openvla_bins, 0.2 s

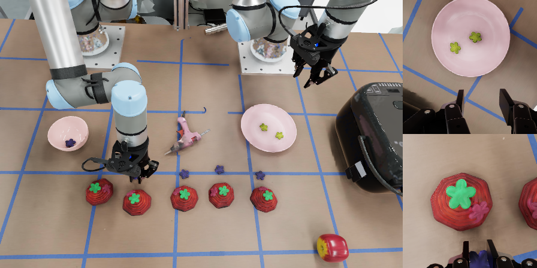R -199 136 792, -13 71 69, -98 -20 2, 23. L 298 -162 767, -7 49 87, -52 -76 38, 44. Camera 802, 7 -49 -87

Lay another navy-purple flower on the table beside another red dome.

128 128 128 128 128 128 0 128 128 128 128 128 128 127
